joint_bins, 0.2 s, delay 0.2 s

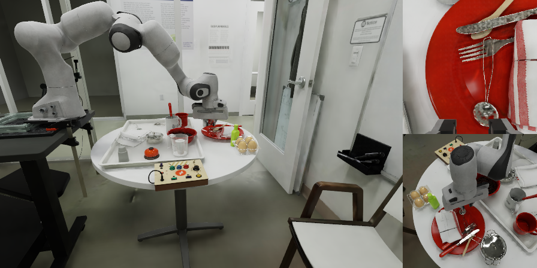R joints -18 72 26 -77 -34 145 -7, 703 49 84, 5 9 -99, 94 -34 2, 26. Camera 441 -1025 441, 18 92 -35, 98 -19 0

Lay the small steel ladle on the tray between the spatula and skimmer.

130 132 129 137 130 125 127 91
